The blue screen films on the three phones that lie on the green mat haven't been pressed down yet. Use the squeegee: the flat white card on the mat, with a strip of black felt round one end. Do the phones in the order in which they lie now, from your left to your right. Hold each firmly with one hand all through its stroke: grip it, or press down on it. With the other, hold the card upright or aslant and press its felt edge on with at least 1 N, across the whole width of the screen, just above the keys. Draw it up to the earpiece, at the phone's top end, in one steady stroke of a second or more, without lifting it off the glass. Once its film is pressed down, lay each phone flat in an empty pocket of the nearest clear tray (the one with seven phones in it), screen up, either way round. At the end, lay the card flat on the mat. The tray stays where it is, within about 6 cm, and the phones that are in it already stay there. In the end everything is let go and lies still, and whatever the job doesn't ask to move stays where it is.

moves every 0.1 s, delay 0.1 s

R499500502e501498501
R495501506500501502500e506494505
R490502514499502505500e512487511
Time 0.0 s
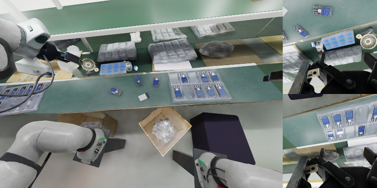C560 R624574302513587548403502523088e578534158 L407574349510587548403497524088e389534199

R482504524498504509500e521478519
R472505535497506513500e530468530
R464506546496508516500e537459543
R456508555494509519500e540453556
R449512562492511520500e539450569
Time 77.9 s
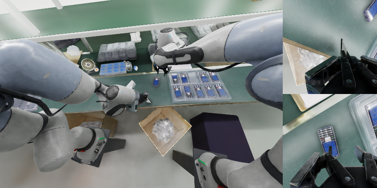C560 R533649380503600499589497454056e583539281 L499653323542587528572450548003e423512274

R486538518496488505500
R493526511496494504500
R495514508497496504500
R495508506498497504500
R494507505498497504500
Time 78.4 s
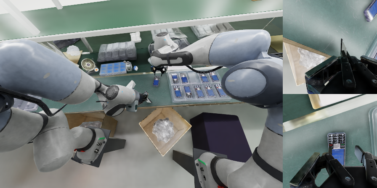C560 R528658386502600496596497472056e580552289 L499653323542587528572450548003e423512274

R495509503497497503500
R495510503497497503500
R496509503498499503500
R497507503499500503500
R498503501
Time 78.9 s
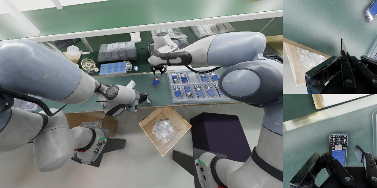C560 R527660387500600495597498475056e580554290 L499653323542587528572450548003e423512274

hold
R499497499
R499496498
R500497498
R500498498
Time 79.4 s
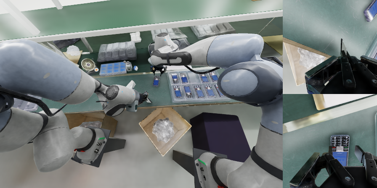C560 R527661388499600495597500475056e580555291 L499653323542587528572450548003e423512274

R501498498
R501498498
R501498498
R501498498
R501499498
R501499497
R502500497
R502501497
R502501498
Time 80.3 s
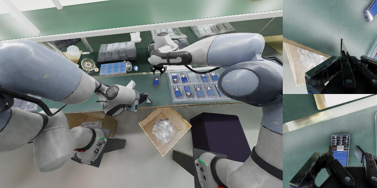C560 R526660388498600494597500475056e580555291 L499653323542587528572450548003e423512274

R502501499
hold
hold
hold
hold
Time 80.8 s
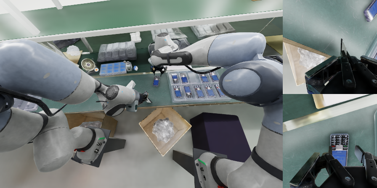C560 R527660387499600495597500475056e580554290 L499653323542587528572450548003e423512274

hold
R499509502500500500520
R498519503500499500520
R498527503500499500520
R497534504500499500507
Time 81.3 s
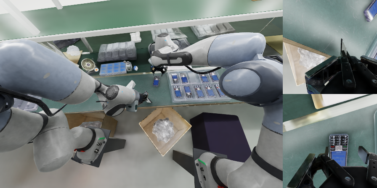C560 R527661387499600495597500475073e581555290 L499653323542587528572450548003e423512274

R496533504
R495530505
R495521506
R495513507
R495507507
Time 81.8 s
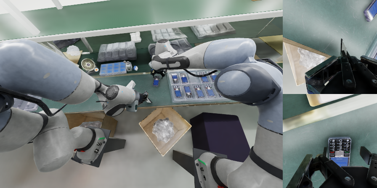C560 R528670386498600494597500474076e580558292 L499653323542587528572450548003e423512274

R496505508
R496505508
R496505508
R498505507
R500505506
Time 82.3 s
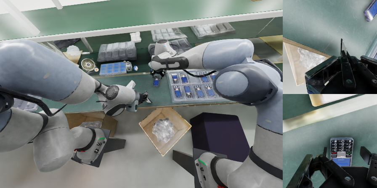C560 R526670387498600494597501475076e580559292 L499653323542587528572450548003e423512274

R501503504
R502501502
R502499500
R501497498
R501497497
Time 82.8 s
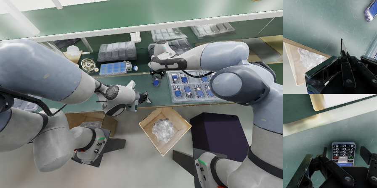C560 R526672389498600495597500476076e579561293 L499653323542587528572450548003e423512274

R500498497
R500498497
R500498498
R501498498
R501498498
R501498498
R501498498
R501498498
R501498498
R501498498
R501499498
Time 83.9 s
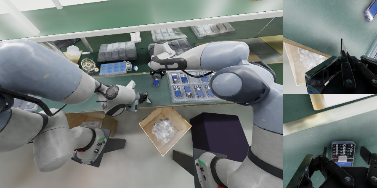C560 R526672388499600495597500476076e579561293 L499653323542587528572450548003e423512274

R500500498
R500500498
R500501498
R500501498500501500460
R501500498500501500460
R501500499500501500460
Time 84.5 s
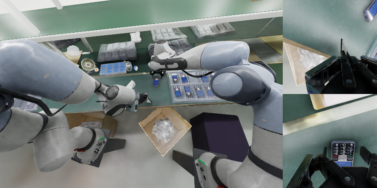C560 R526672388499600494597500476068e579561293 L499653323542587528572450548003e423512274

R501500500500501500460
R500500501500501500460
R500500501500501500460
R499500501500501500460
hold
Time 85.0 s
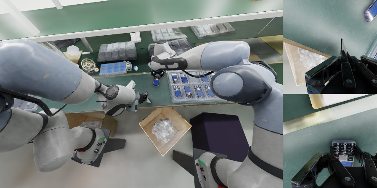C560 R527672388499600494597499476050e579561293 L499653323542587528572450548003e423512274

hold
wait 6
R499494501
R500489501
R502486499500505500490 L504497513501499499498
R505484497500510500490 L508495525502497498498
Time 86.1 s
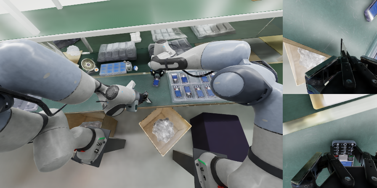C560 R526671388499600495597500475050e579561293 L499653323542587528572450548003e423512274

R511487492500520500490 L516491545503495496498
R516492486499528501490 L523489562504494495498
R520498482499534501490 L527490572505493495498
R522503481499537502490 L529495576505493496498
R520506483499532502490 L530499573504493496498
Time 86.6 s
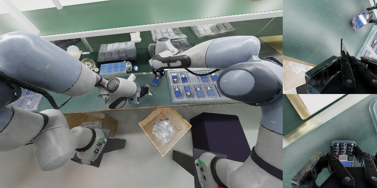C560 R530667387499600496585499447050e581556291 L504646339545582534565443550003e423513277

R516508485500525502490 L531502571504494496498
R510508489500516502490 L530507564503494496498
R505507492500509502490 L529510559503495497498
R502506495500505502490 L527515546502497498498
R501505497500503502490 L524518536
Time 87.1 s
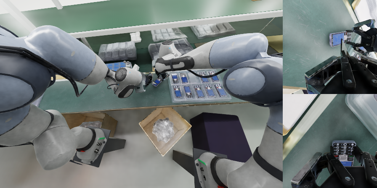C560 R534670383498600496569498428050e583552289 L512643360547578542558437553003e430518286

R500503499500502502490 L522520527
R500502499500502503490 L520521523
R500502500501502503490 L520521521
R500502500501502503490 L520521521
L518520519
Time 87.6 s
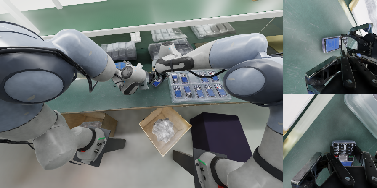C560 R535671382498600496569498427050e583552289 L518648367547577543557437553003e435523291

L516518517
L513515513
L510511510
L508509508
L507507507
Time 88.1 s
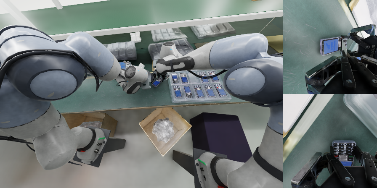C560 R534672383496600496567500426050e583551289 L521651370547577543557437553003e439526294

L507507506
L507507506
L507507505
L505506504
L503504502
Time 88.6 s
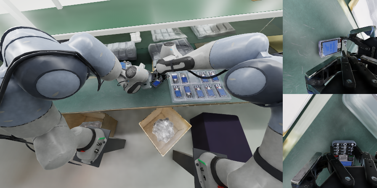C560 R535672382496600496567500426050e583551289 L522652371547577543557437553003e439527295

L502501501
hold
L499497499
L499497499
L498498498
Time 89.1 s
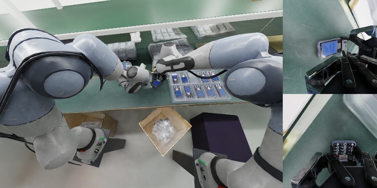C560 R535671382496600496568500426050e583551289 L523653372547577543557436552003e441529296

L498498498
L498498498
L498498498
L498498498
L498498498
L498498498
L498498498
L498498498
L498498498
L498498498
L498499498
L498500498
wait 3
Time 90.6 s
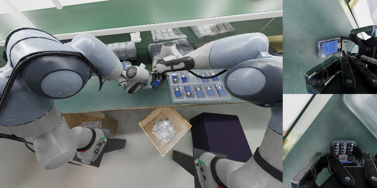C560 R535671382496600496568500426050e583551289 L523653371547577543557436553003e440528296

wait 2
L501502500
L500507500
L501511500
L501515500
L502518501
L503521502
L504521503
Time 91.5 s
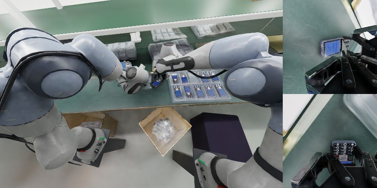C560 R535671382496600496568500426050e583551289 L522654370546578542557437553003e440529296

L505519504
L503517502
L499517500
R498500499 L497517497500500501498
R498500499 L494518495
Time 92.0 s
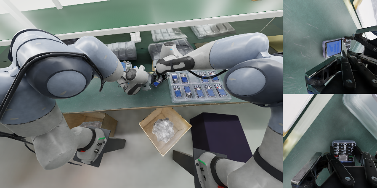C560 R535671382496600496568500426050e583551289 L522656370547577543557436553003e441530297

L492518493499500502498
L491519492498500503498
L490519490498500503498
L488519489498500503498
L486519487498500504498
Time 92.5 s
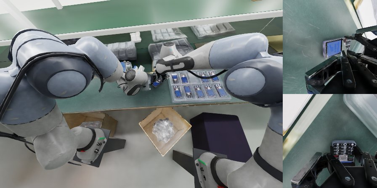C560 R534672382496600496568500426050e582551289 L521656370548577543556436552003e441530297

L485519486497500504498
R501499501 L483519484497500505498
R502499502 L482520483497500505498
R502500502 L480520482496500505498
R502499502 L480520481496500505498
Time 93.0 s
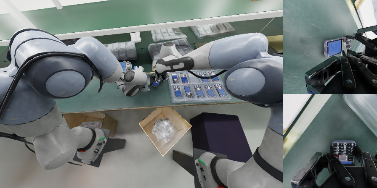C560 R534672382496600496568500427050e582551289 L520656368548576543556436552003e441529296

R502499502 L479521481496500506498
R502499502 L479521481496500506497
R502499502 L478521481496500506498
R502499502 L478521481496500506497
R502499502 L478521480496500506498
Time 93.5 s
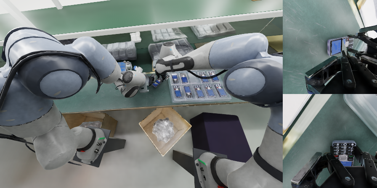C560 R534672382496600496568500427050e582551289 L518656366548577542556436553003e440528296

R502499502 L477520480496500506498
R502500502 L477521480496500507498
R502500502 L477521481496500507498
R502500502 L477522481496500507497
R502500502 L477522481496500507497
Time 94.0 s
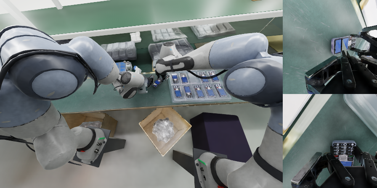C560 R534671382496600496568500426050e582551289 L515656364547578542556437553003e438527294

R502500502 L477522481496500507498
R502500502 L476522481496500507498
R502500502 L476522480496500507498
R502500502 L475523480495500507498
R502500502 L475523479495500507498
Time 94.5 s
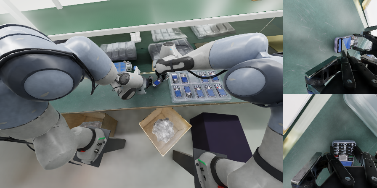C560 R534671382496600496568500426050e582551289 L512656361547578541557438554003e437525293

R502500501 L474522479495500507498
R502500501 L473523478495500508497
R502500501 L472522477495500508498
R502500501 L471514477495500508497
R502500501 L471507477495500508498
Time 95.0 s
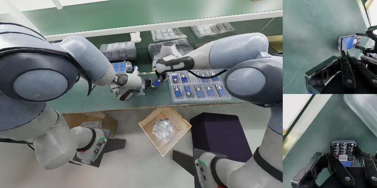C560 R534671382495600496568500426050e583551289 L509656358546580540558439555003e435523292

L475492481496500506498
R497503496 L484476489498500504498
R493503494 L489477494499500503498
R493503494 L492484498
R494503494 L494494500
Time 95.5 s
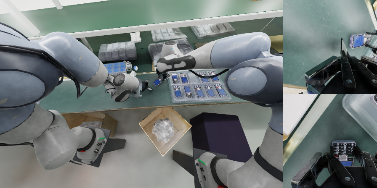C560 R536671383495600497567501426050e583551289 L503654352541583537561445556003e431519287

R498503495 L496503502
R501503497 L500500500500500500498
R503502499 L500500500
R503501500
R503501501 L500499502
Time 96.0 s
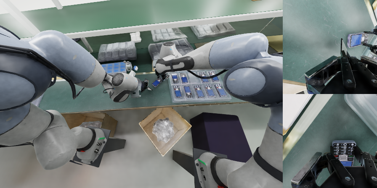C560 R534671382495600496568500426050e582551289 L502653351541584536562445556003e429517286

R503501501 L501498503
R503501501 L501498503
R502500500 L501498503
L501498503
L501499502
